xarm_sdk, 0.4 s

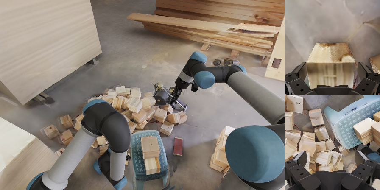R 536 -151 575, -5 36 -93, -92 34 18, 85. L 391 204 83, 17 -3 -99, 22 97 0, 85. Camera -71 42 1226, 71 -2 -71, -5 -100 -2
right.set_servo_cartesian([535.7, -151.0, 574.9, 168.9, 18.2, -113.6])
right.set_gripper_position(848)
left.set_servo_cartesian([391.1, 204.3, 82.8, 179.7, 9.8, 167.0])
left.set_gripper_position(847)

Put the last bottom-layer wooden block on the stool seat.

right.set_servo_cartesian([535.4, -150.9, 575.2, 168.9, 18.2, -113.5])
right.set_gripper_position(850)
left.set_servo_cartesian([393.8, 204.0, 69.7, 179.8, 9.9, 167.0])
left.set_gripper_position(850)
